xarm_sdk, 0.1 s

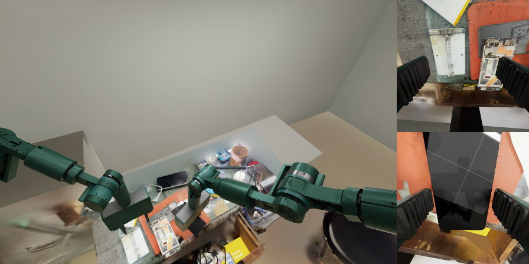R 398 27 47, 8 5 -100, 75 -66 2, 69. L 349 237 126, -3 0 -100, 50 -86 -2, 79. Base. Camera 59 -1 867, 74 0 -68, 0 -100 0
right.set_servo_cartesian([397.6, 27.0, 47.0, 178.6, -5.4, 48.9])
right.set_gripper_position(732)
left.set_servo_cartesian([348.7, 236.5, 126.2, -179.0, 1.3, 30.4])
left.set_gripper_position(843)
base.move(0.0, 0.0, 0.0)

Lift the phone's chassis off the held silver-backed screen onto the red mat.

right.set_servo_cartesian([400.0, 27.4, 47.2, 178.4, -5.6, 48.9])
right.set_gripper_position(618)
left.set_servo_cartesian([348.6, 236.5, 126.2, -179.0, 1.3, 30.3])
left.set_gripper_position(850)
base.move(0.0, 0.1, 0.0)
